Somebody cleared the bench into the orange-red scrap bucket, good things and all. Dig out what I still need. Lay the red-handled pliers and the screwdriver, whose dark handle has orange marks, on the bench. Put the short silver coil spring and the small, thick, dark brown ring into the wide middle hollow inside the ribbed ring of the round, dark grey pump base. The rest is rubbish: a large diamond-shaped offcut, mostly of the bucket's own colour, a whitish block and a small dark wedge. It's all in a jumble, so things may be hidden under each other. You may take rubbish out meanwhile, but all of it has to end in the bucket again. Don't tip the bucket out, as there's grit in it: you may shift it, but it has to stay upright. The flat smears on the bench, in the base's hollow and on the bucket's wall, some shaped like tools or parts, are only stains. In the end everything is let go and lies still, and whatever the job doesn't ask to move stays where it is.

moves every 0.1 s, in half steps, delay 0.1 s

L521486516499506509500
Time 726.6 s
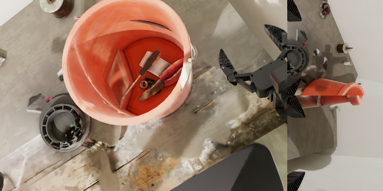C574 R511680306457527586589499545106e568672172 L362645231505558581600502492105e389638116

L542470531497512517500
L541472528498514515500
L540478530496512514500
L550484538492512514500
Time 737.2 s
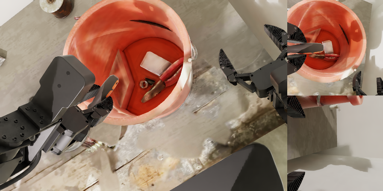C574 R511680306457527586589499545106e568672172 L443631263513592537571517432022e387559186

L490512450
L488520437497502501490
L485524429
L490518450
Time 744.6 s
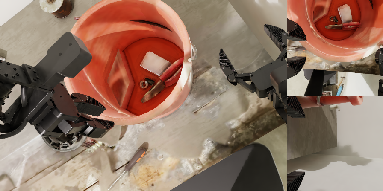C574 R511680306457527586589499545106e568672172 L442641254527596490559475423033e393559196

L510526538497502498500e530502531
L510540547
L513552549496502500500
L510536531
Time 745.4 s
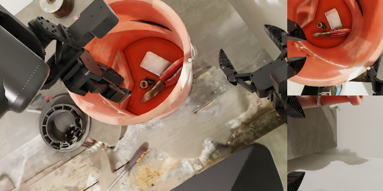C574 R511680306457527586589499545106e568672172 L447654271529595486556471422033e405566212

L509550517
L511560520498502499500
L513574517
L510552510496502500500e508548523
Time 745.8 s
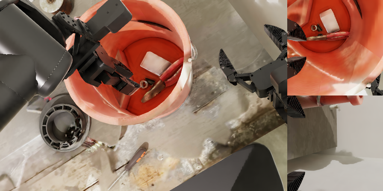C574 R511680306457527586589499545106e568672172 L449667276529594484555470422033e409575218

L507552508e504552521
L518562513498502496500
L516570512
L510552506
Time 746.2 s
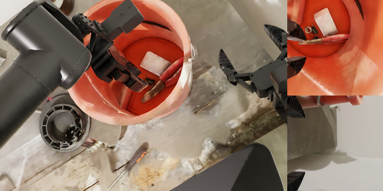C574 R511680306457527586589499545106e568672172 L451679279529594482554469422033e411584223

L502544504
L501542503
L501540498497502501500
L501532498e500536504
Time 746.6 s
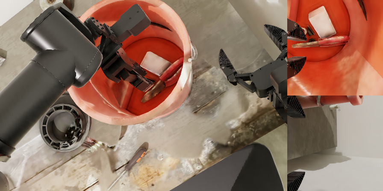C574 R511680306457527586589499545106e568672172 L452688280529594481553468422033e413590225

L503526499e495534501
L508520498
L505516499
L503514499
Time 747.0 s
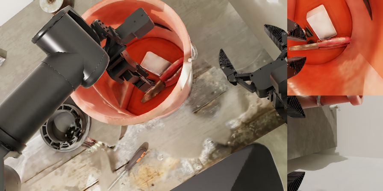C574 R511680306457527586589499545106e568672172 L452693280528594480553468422033e413595226

L503514499
L502514501
L502514501
L503510499
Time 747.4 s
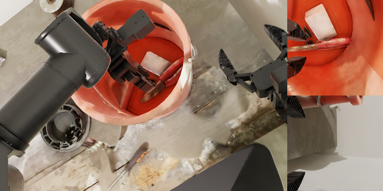C574 R511680306457527586589499545106e568672172 L452695281528594481553468422033e414597226

L501506498e494514499
Le494514499
L506500497
L505500496
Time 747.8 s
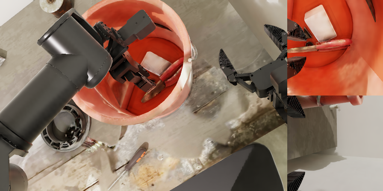C574 R511680306457527586589499545106e568672172 L452696281528594481553468422033e413599226

L502500497
hold
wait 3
L505514499496488502500
L512526500494478503500
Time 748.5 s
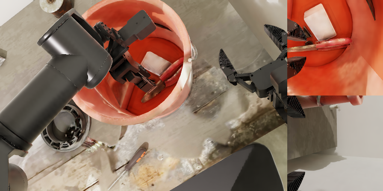C574 R511680306457527586589499545106e568672172 L452696281528594481555468423033e414600226

L517546494495486501500
L516560488497494501500
L511550488
L509532492
